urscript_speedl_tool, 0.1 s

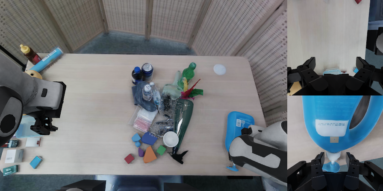R 440 806 5, -2 97 -24, 97 -4 -24, 46. L -275 555 143, 2 100 -2, -2 -2 -100, 85. Camera 854, 2 93 36, 100 -2 0

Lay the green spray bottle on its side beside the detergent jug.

speedl(in_tool([-0.014, -0.088, -0.160, 0.06, 0.07, 0.06]), a=5) # right
rq_move(25) # right
speedl(in_tool([0.000, 0.000, 0.000, 0.00, 0.00, 0.00]), a=5) # left
rq_move(0) # left
